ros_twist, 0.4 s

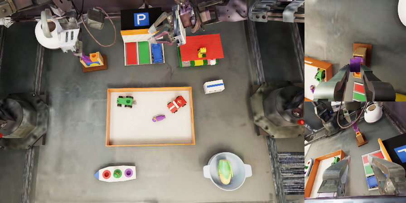R 236 -18 165, -9 93 -36, 93 -5 -36, 40. L 221 231 110, -24 -5 -97, 96 11 -25, 19. Camera -108 -17 725, 22 1 -98, -4 -100 -2

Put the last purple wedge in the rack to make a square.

right_twist: {linear: {x: 0.000, y: 0.000, z: 0.000}, angular: {x: 0.00, y: 0.00, z: 0.00}}
right_gripper: {position: 0.040}
left_twist: {linear: {x: 0.005, y: -0.013, z: -0.026}, angular: {x: -0.02, y: -0.03, z: -0.01}}
left_gripper: {position: 0.006}
